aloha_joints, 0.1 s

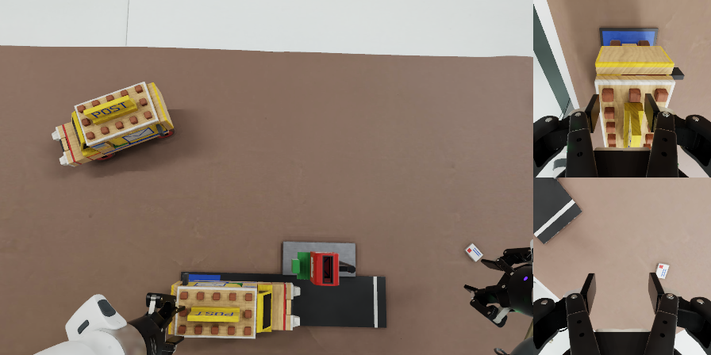R joints -20 -39 16 -147 13 112 -62, 365 -403 223, 4 3 -100, 78 -62 2, 57. L joints -13 -44 -23 -155 -33 118 -102, 276 162 186, 0 -26 -97, 100 -2 0, 53. Camera 450 10 878, 15 -2 -99, 0 -100 2
[-0.228, -0.762, -0.403, -2.714, -0.578, 2.063, -1.777, 0.60, -0.342, -0.673, 0.272, -2.570, 0.221, 1.958, -1.079, 0.65]

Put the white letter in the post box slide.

[-0.223, -0.769, -0.404, -2.716, -0.574, 2.059, -1.774, 0.60, -0.409, -0.558, 0.266, -2.593, 0.163, 2.050, -1.079, 0.65]
